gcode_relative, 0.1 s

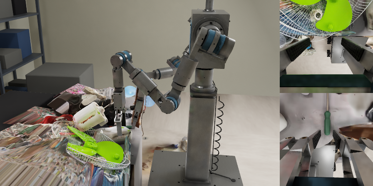R 431 -143 31, 23 -12 -97, 2 -99 13, 38. L 403 392 258, -5 0 -100, 0 -100 0, 92. Camera 131 1705 948, 13 -93 -34, -99 -14 0

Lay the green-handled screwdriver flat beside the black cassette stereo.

T1 G91 G1 X-4.2 Y3.2 Z18.6 A0.0 B0.0 C0.0 S39.8
